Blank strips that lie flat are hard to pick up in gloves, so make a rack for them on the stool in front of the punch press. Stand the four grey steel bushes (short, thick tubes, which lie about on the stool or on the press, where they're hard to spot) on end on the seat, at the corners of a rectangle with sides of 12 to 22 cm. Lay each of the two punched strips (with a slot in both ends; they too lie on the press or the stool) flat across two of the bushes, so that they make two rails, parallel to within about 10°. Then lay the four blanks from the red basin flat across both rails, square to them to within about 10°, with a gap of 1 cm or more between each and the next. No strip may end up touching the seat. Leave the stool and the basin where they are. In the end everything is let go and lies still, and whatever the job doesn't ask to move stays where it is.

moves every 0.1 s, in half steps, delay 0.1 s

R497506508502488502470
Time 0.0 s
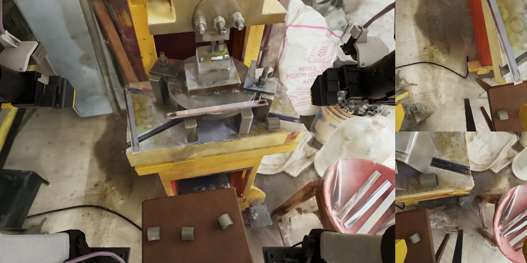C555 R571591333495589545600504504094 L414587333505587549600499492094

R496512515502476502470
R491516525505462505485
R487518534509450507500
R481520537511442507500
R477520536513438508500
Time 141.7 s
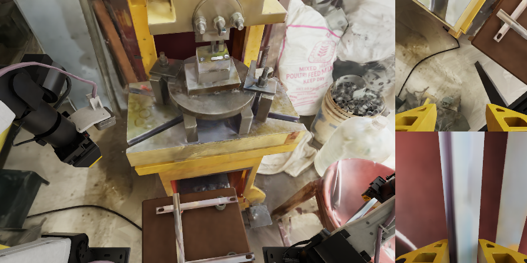C555 R644703314496600504559506420021 L432613316520597516566499424039

R445422526503494492490
R428444518501494494490
R425454512499496494490
R431454511501496492490
R437454515503496490490
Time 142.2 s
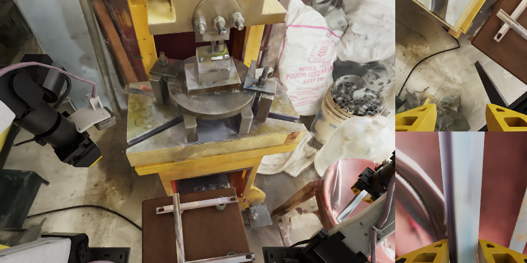C555 R628694316494600501564505423021 L432613316520597516566499424039

R437458513505496489490
R435462511505496489490
R433464509505496489490
R432464507505496489490
R432464507507498489490
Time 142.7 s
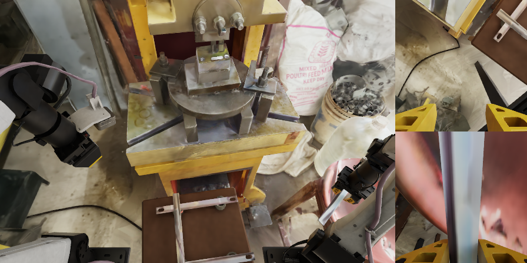C555 R610691315493600496568502427021 L432613316520597516566499424039

R434466507507498491490
R432468505507498491490
R430470504507496491490
R430470504509496491490
R430470504509496493490
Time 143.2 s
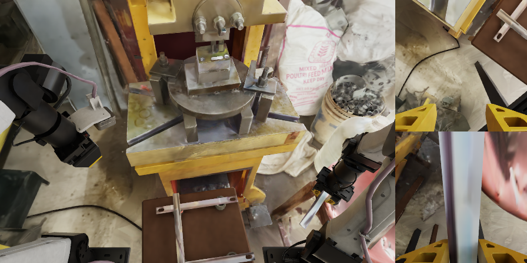C555 R593688312494600493573500431021 L432613316520597516566499424039

R430472504509498493490
R428474502509498495490
R425476498509496495490
R423476496510496497490
R421478495510496499490
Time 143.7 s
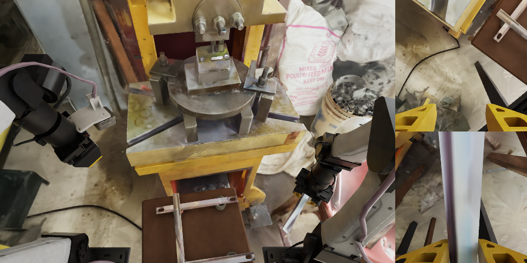C555 R577685310496600492578498437021 L432613316520597516566499424039

R420480493510496499490
R419482487510494501490
R419484485508494501490
R419486481508492503490
R416488477507492505490
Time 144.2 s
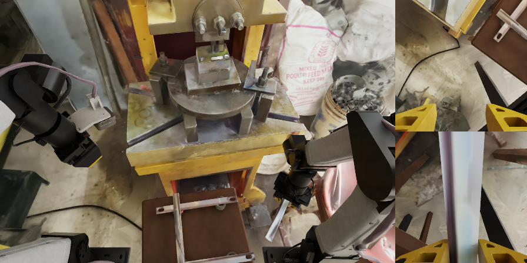C555 R560683306499600493584497446021 L432613316520597516566499424039

R416490473507490505490
R415490471507490505490
R417490469507488505490
R417490469505488505490
R417488471505486507490
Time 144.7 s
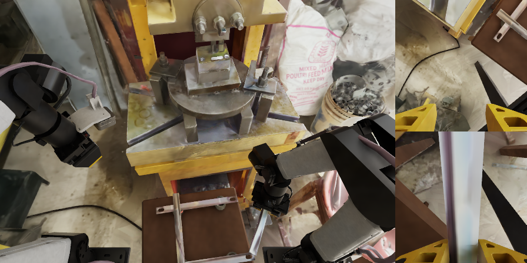C555 R544682300501600493592496460021 L432613316520597516566499424039

R416486473505484507490
R412486478507482507490
R405484487509480509490
R402484491507480509490
R404484491505480507490
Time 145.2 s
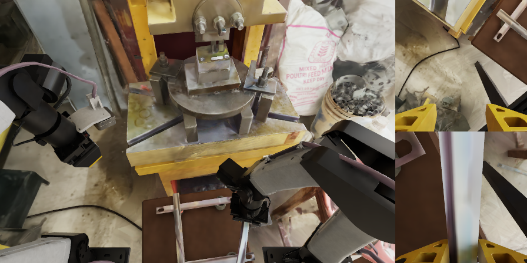C555 R528681293502600494598497478021 L432613316520597516566499424039

R404486491507480507490
R402486489507478509490
R404486489507478507490
R405490487507478507490
R405494485507478509490
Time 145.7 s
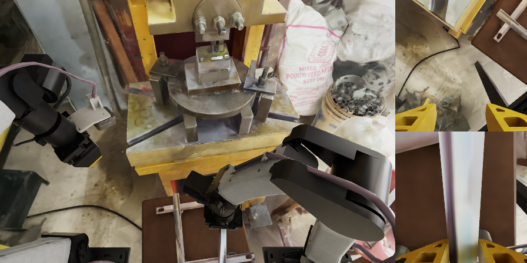C555 R508681289502600496600498498021 L432613316520597516566499424039

R411496486507478509490
R436494493507486507490
R451506497507490505490
R462516499507492505490
R464522499507492505490
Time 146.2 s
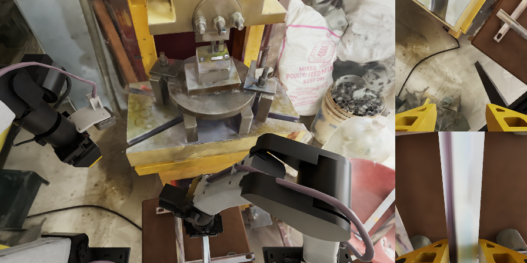C555 R498683285501600497600499509021 L432613316520597516566499424039

R464518501507494507490
R462510503507494509490
R464506505507496509490
R465504507507496509490
R467502507507498509490
